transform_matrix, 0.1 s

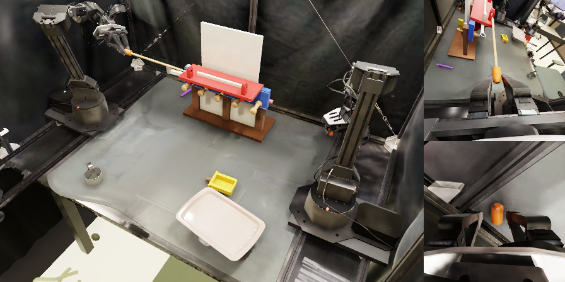R 390 -387 20, 17 18 -97, -77 63 -1, 36. L 173 397 245, -20 -86 -47, -92 0 39, 17. Camera -682 -461 855, 64 36 -68, 49 -87 0
right matrix: -0.612 -0.773 0.166 0.390 -0.752 0.634 0.183 -0.387 -0.246 -0.013 -0.969 0.020; gripper: 0.036
left matrix: 0.333 -0.921 -0.202 0.173 -0.514 0.002 -0.857 0.397 0.790 0.389 -0.473 0.245; gripper: 0.017

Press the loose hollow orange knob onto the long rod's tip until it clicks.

right matrix: -0.616 -0.773 0.154 0.385 -0.751 0.635 0.181 -0.386 -0.237 -0.004 -0.971 0.017; gripper: 0.037
left matrix: 0.333 -0.921 -0.202 0.173 -0.515 0.002 -0.857 0.397 0.790 0.389 -0.473 0.245; gripper: 0.000
